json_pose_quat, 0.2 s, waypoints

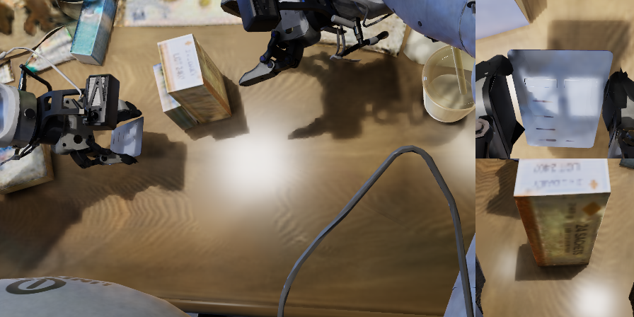R 432 -33 170, -24 91 -33, 97 25 0, 100. L 333 144 78, 2 -64 -77, -100 -3 0, 56. Camera 146 -200 851, 19 22 -96, 4 -98 -21
{"right": {"position": [0.432, -0.033, 0.170], "rotation": [0.458, -0.500, -0.645, -0.352], "gripper": 0.100}, "left": {"position": [0.333, 0.144, 0.078], "rotation": [0.237, 0.675, -0.653, 0.246], "gripper": 0.056}}

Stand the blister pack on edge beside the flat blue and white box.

{"right": {"position": [0.432, -0.033, 0.171], "rotation": [0.455, -0.499, -0.650, -0.349], "gripper": 0.101}, "left": {"position": [0.356, 0.146, 0.086], "rotation": [0.275, 0.671, -0.617, 0.305], "gripper": 0.050}}
